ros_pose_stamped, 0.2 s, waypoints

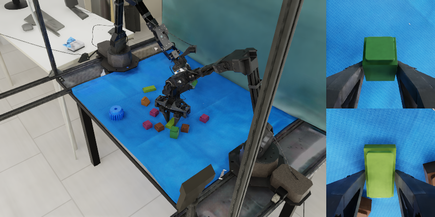R -83 -80 16, 1 0 -100, 34 -94 0, 31. L 137 41 63, 20 -66 -73, -74 -58 32, 31. Camera -711 -804 891, 48 60 -64, 78 -63 0
right_pose: {position: {x: -0.0829, y: -0.0797, z: 0.0159}, orientation: {x: 0.985, y: 0.171, z: 0.004, w: 0.001}}
right_gripper: {position: 0.0309}
left_pose: {position: {x: 0.1367, y: 0.0407, z: 0.0625}, orientation: {x: 0.859, y: -0.356, z: 0.234, w: 0.284}}
left_gripper: {position: 0.0308}

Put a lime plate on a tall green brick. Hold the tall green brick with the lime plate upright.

right_pose: {position: {x: -0.0829, y: -0.0794, z: 0.0252}, orientation: {x: 0.987, y: 0.164, z: 0.004, w: 0.000}}
right_gripper: {position: 0.0161}
left_pose: {position: {x: 0.1553, y: 0.0180, z: 0.0656}, orientation: {x: 0.820, y: -0.392, z: 0.275, w: 0.313}}
left_gripper: {position: 0.0160}
